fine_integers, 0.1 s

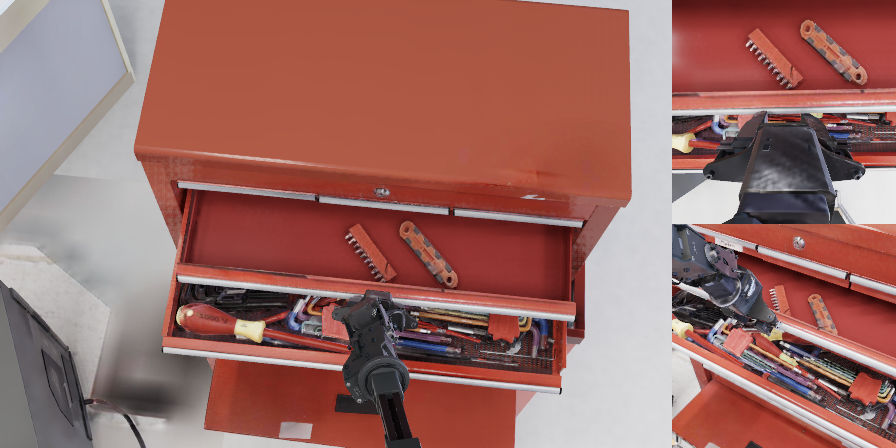R 253 31 196, 51 -2 -86, -7 -100 -2, 33. Camera -112 57 1305, 39 2 -92, 6 -100 0
25265,3081,19568,-30273,1068,-8284,3301

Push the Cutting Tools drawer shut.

27753,2906,18838,-30369,933,-8115,3303
